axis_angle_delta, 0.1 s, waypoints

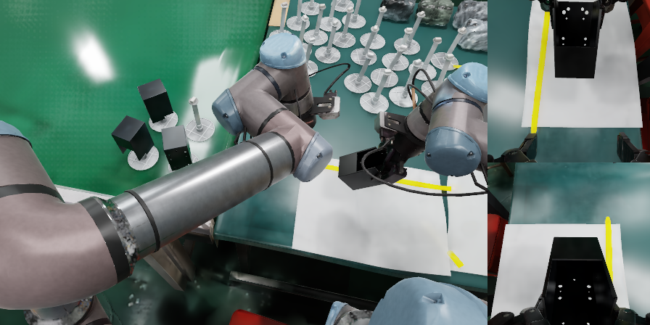R 439 -282 163, 5 24 -97, 98 -18 0, 63. L 470 -111 185, -5 -25 -97, -98 18 0, 87. Camera 9 8 880, 53 4 -85, 2 -100 -4

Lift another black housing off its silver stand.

right position: 0.0 0.0 0.1; rotation: 0.43 0.46 -0.78 0.2; gripper: 2.4
left position: 0.6 1.6 -0.1; rotation: 0.12 -0.59 -0.80 4.3; gripper: 8.7
